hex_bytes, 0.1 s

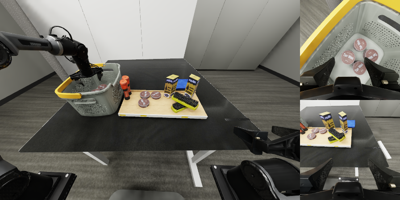R 309 237 124, -1 63 78, 100 -1 2, 106. L -380 291 493, -30 90 33, 77 2 64, 89. Camera 439, -1 68 73, 100 1 0

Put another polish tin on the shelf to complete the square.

80080080080080080001B7BD7FD871800800800267
